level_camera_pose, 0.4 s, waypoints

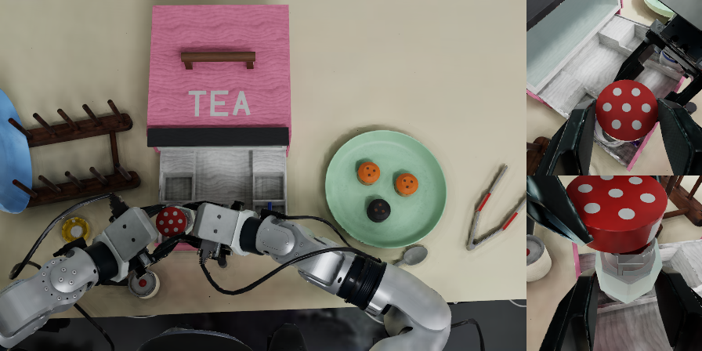R -112 855 170, -86 43 28, 25 -13 96, 37. L -130 804 158, 64 57 51, 57 8 -82, 41. Camera 930, 0 96 27, 100 0 0
R472714293414543528525487596037 L467701290564557551557508418041

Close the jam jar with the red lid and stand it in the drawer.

R471712293414542528525486596000 L468699290565555552557509418000
